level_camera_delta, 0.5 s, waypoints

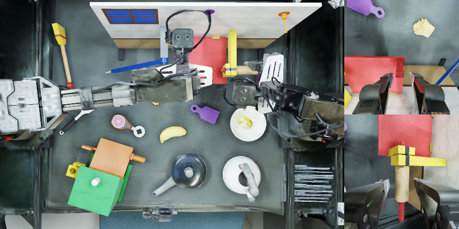R 226 691 133, -33 82 47, -2 -51 86, 40. L 33 700 127, -2 95 32, -100 -1 -3, 33. Camera 868, 2 100 2, 100 -2 0

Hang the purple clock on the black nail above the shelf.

R509487498500502499501 L503488484499503499501
